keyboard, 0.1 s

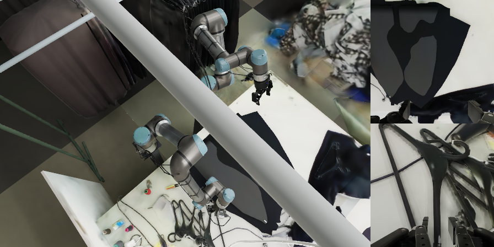R 201 1664 -78, -24 89 -39, -97 -18 18, 33. L 461 1126 566, 33 88 -35, 74 -2 67, 88. Camera 1743, 0 94 35, 100 0 0

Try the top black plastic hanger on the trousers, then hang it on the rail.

R> a1 f4 s2 x1
